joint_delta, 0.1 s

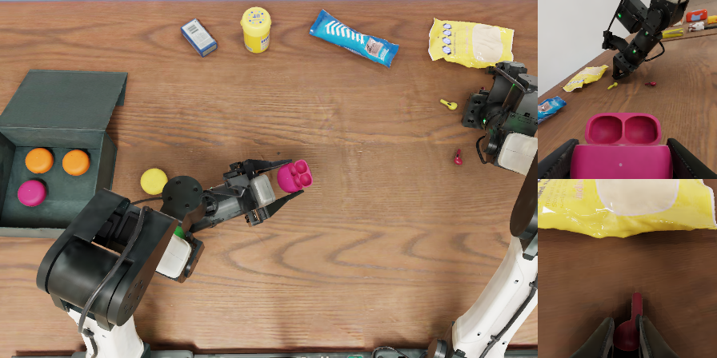R joints -20 126 66 20 -9 -6, 512 -403 13, 76 -11 -64, -15 -99 -2, 15. L joints -23 111 23 85 45 14, 298 -10 138, 37 -93 -2, -91 -35 -23, 49. Camera 31 31 906, 33 -1 -94, -1 -100 1

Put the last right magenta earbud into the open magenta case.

R507462486486507504495 L500500500500500500489
